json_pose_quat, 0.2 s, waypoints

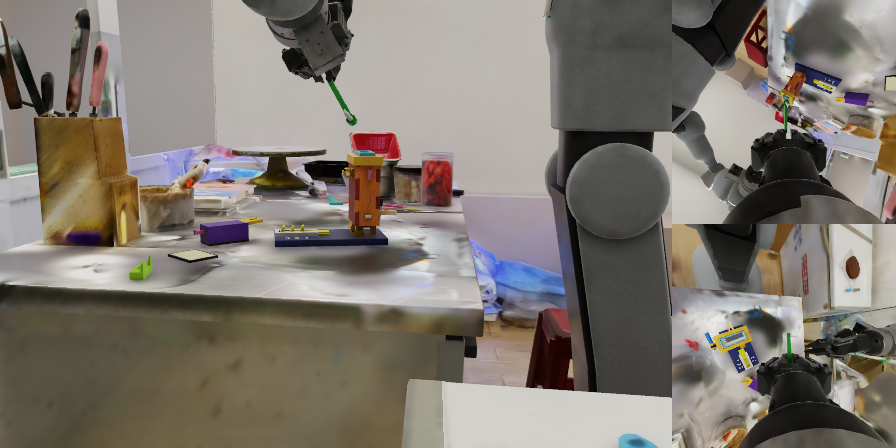R 442 82 289, 0 46 -89, 8 89 46, 10. L 436 140 288, 0 -95 -32, 86 17 -48, 18. Camera 256 1110 236, 17 -97 -18, -99 -17 0
{"right": {"position": [0.442, 0.082, 0.289], "rotation": [0.010, -0.040, -0.971, -0.235], "gripper": 0.010}, "left": {"position": [0.436, 0.140, 0.288], "rotation": [0.288, 0.402, 0.707, -0.505], "gripper": 0.018}}

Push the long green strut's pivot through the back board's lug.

{"right": {"position": [0.444, 0.082, 0.291], "rotation": [0.009, -0.042, -0.971, -0.237], "gripper": 0.000}, "left": {"rotation": [0.289, 0.403, 0.707, -0.505]}}
